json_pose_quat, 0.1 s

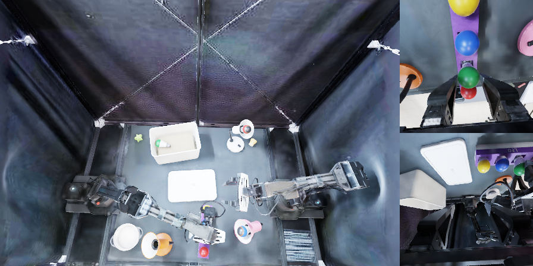R -18 -125 224, 7 65 -76, -100 10 -1, 61. L -195 -49 90, -1 1 -100, -8 -100 0, 41. Camera -219 6 1230, 44 -1 -90, 2 -100 3
{"right": {"position": [-0.018, -0.125, 0.224], "rotation": [0.259, -0.631, 0.695, 0.230], "gripper": 0.061}, "left": {"position": [-0.195, -0.049, 0.090], "rotation": [0.003, -0.999, 0.039, 0.003], "gripper": 0.041}}

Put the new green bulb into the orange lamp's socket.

{"right": {"rotation": [0.258, -0.631, 0.695, 0.229], "gripper": 0.062}, "left": {"position": [-0.195, -0.047, 0.128], "rotation": [-0.006, -0.999, 0.035, 0.005], "gripper": 0.000}}
